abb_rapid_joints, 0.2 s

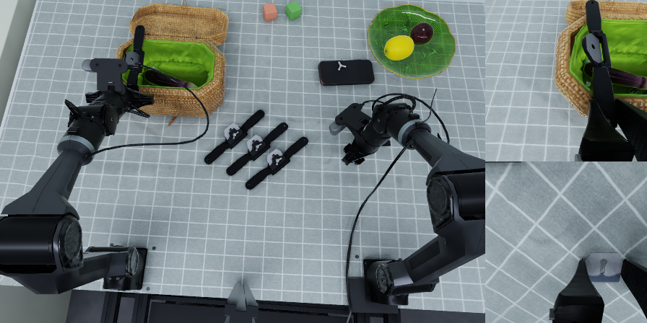R joints 6 107 -57 1 46 -37, 309 -253 14, 1 0 -100, 69 -73 0, 44. L joints 4 85 -48 -4 13 4, 393 319 135, 68 3 -73, 3 -100 -1, 24. Camera -4 32 878, 30 1 -95, 5 -100 0
T_ROB_R: MoveAbsJ [6.4,107.0,-57.1,0.6,46.2,-37.2], vmax, fine, tool0;
T_ROB_R: g_MoveTo 44.0;
T_ROB_L: MoveAbsJ [4.0,84.7,-47.6,-3.5,13.4,4.1], vmax, fine, tool0;
T_ROB_L: g_MoveTo 23.6;

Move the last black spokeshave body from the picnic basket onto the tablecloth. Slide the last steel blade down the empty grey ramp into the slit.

T_ROB_R: MoveAbsJ [7.5,104.4,-57.0,0.1,48.0,-34.7], vmax, fine, tool0;
T_ROB_R: g_MoveTo 39.3;
T_ROB_L: MoveAbsJ [4.3,82.2,-50.1,-3.0,17.1,3.8], vmax, fine, tool0;
T_ROB_L: g_MoveTo 1.0;
